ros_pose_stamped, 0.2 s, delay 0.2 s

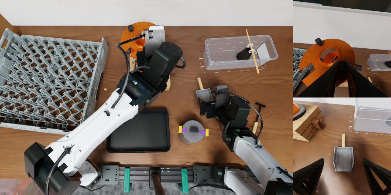R 313 -236 69, 77 16 -62, 20 -98 0, 89. L 415 16 306, 92 0 -40, 3 -100 6, 17. Camera 64 35 789, 33 1 -94, 1 -100 0
right_pose: {position: {x: 0.3128, y: -0.2359, z: 0.0688}, orientation: {x: -0.895, y: -0.091, z: -0.434, w: 0.044}}
right_gripper: {position: 0.0891}
left_pose: {position: {x: 0.4147, y: 0.0161, z: 0.3062}, orientation: {x: 0.835, y: 0.028, z: 0.549, w: 0.017}}
left_gripper: {position: 0.0173}

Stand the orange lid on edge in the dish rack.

right_pose: {position: {x: 0.3128, y: -0.2359, z: 0.0688}, orientation: {x: -0.895, y: -0.090, z: -0.434, w: 0.044}}
right_gripper: {position: 0.0899}
left_pose: {position: {x: 0.3950, y: 0.0887, z: 0.3018}, orientation: {x: 0.796, y: 0.143, z: 0.588, w: 0.030}}
left_gripper: {position: 0.0000}
